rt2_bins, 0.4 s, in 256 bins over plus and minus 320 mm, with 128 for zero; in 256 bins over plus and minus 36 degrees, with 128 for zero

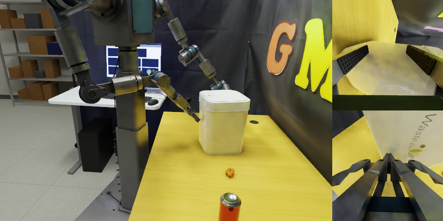R 337 106 151, 46 52 -72, 74 -67 -2, 0. L 544 222 136, 35 -87 -36, 21 -30 93, 93. Base. Camera 590 -1023 620, -34 88 -34, 93 36 0

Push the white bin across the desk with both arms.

0 131 123 128 125 129 122 255 133 120 129 128 127 120 1 128 128 128
